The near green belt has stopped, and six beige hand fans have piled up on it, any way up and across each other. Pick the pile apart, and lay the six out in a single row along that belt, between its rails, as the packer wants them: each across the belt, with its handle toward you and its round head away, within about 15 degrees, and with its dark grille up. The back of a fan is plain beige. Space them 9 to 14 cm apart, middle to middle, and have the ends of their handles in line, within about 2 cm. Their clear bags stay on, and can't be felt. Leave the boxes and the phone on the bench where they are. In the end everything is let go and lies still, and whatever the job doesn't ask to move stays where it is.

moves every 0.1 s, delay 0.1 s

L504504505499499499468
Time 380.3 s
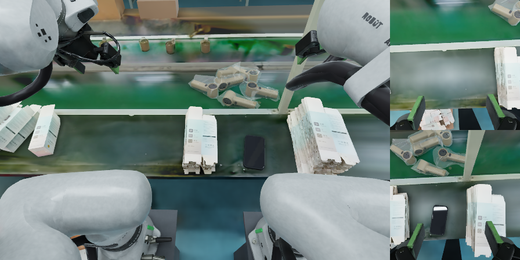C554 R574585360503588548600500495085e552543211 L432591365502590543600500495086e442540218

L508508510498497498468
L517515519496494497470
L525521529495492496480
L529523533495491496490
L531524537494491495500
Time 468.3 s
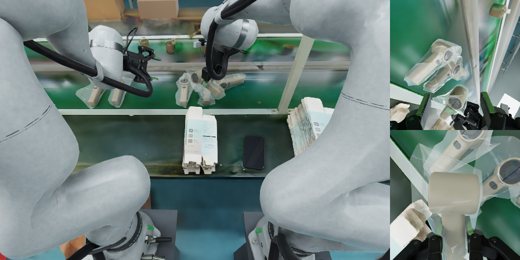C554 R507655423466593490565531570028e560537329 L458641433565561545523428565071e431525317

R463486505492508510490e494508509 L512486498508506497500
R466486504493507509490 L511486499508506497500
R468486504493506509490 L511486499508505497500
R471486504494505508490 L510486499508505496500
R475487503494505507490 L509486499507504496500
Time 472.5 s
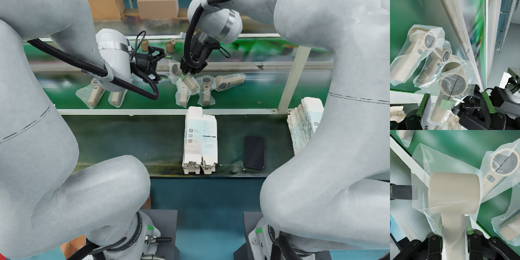C554 R484649426449584484569551552028e556543334 L471638432573551545528417548071e432526317

L526524519
L521521518
L512516514
L507512511502500502500
L502508507502500503500
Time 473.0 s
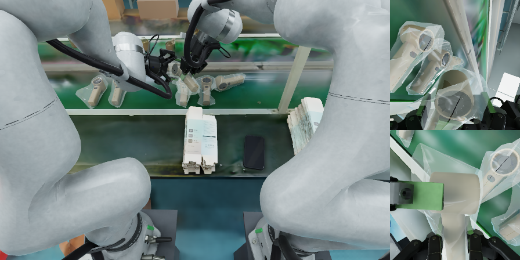C554 R484649426449584484569551552028e556543334 L480645436574551544528417549071e432530324

L500505504502500503500
L499504503502500503460
L499503502502500503460
L499503501502500503460
L499503501502500503460
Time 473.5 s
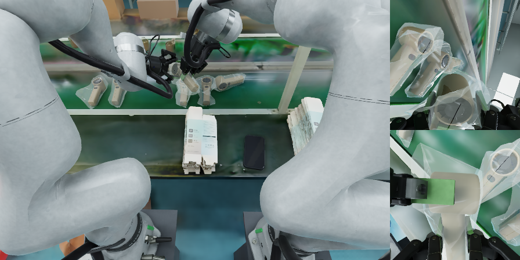C554 R485649426449584484569551552028e556543334 L480645438574551544527417549054e432531326

L500503501502500503460
R498500498 L500503501502500503460
R498500498 L499503500501500502460
R498500498 L498502500501500502460
R497499497 L498502500
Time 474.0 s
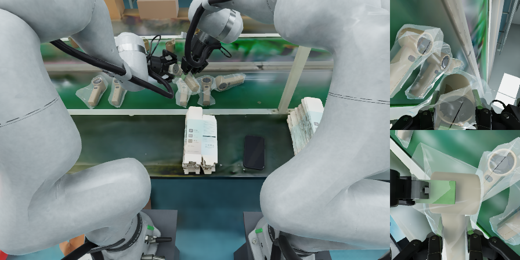C554 R485649426449585485569551551028e556543334 L480646438573551545528417548047e432531326

R497499497 L498502500
R497499497 L498502500
R497499498 L498502500
R498499498500499500523 L498502500
R498499498500499500523 L498502499
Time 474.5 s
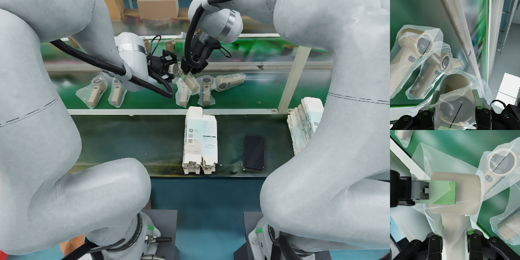C554 R485649426449585485569551551028e556543334 L480646438573551545529417548047e432531326

R498499498500500500523 L498502499
R499499498500500500515
R502501499500500500506 L501498499
R505503500 L501497499
R505503500 L501496500
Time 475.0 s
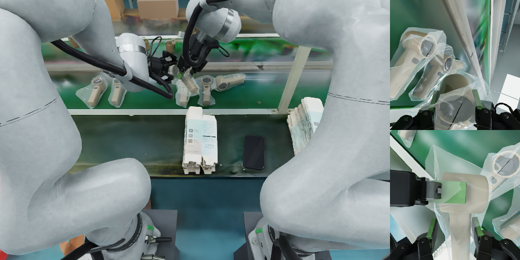C554 R483648426449585484568551553050e556542334 L480647438572553545531418548047e432531326

R505503500 L501497500
R504502501 L501497499
R502501501 L501497499
L501497499
L501497499
